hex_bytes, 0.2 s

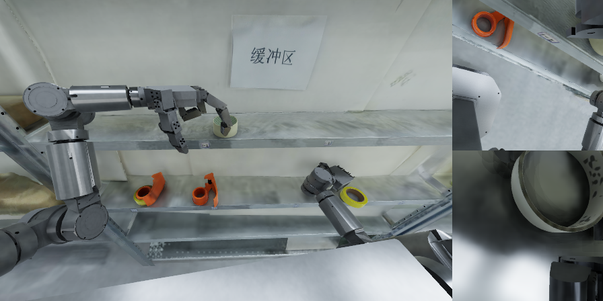R 545 666 533, -9 96 27, -99 -11 6, 72, tips -58 -52 145, -83 -140 146, -53 -149 141, -6 -90 63. L -67 230 329, 18 91 -36, 67 16 73, 103, tips -59 58 143, -83 172 130, -62 199 127, -11 105 32. Base. Head -8 40. Camera 692, 0 64 77, 100 -1 0

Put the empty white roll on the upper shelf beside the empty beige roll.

7EA8027AE80680F7F76EE8008008008008008008008008008008008008008008008008008002FA800800800800800800800800800800800800800800800800800
